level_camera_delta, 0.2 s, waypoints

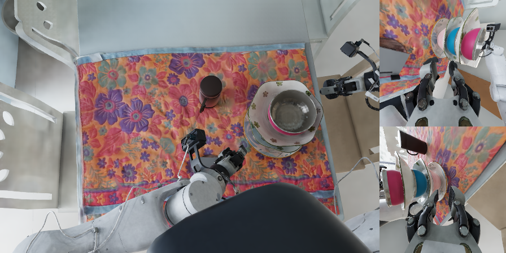R 402 926 339, -79 61 2, 56 71 42, 25. L 129 860 141, 52 64 56, 57 -75 34, 24. Camera 1035, 0 97 24, 100 0 0

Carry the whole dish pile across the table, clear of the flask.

R502510488496500501499 L511527507503495502499
